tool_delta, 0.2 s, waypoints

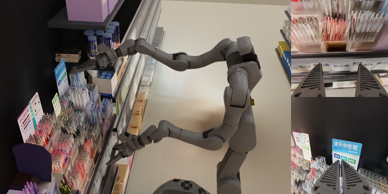R -392 941 1665, -90 28 -32, -35 -3 94, 5. L -204 1361 1367, -75 65 14, 19 1 98, 119. Base. Camera 1385, 0 56 83, 100 0 0

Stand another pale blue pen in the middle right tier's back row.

R510500481494502503495 L500500500500500500499 B500500500
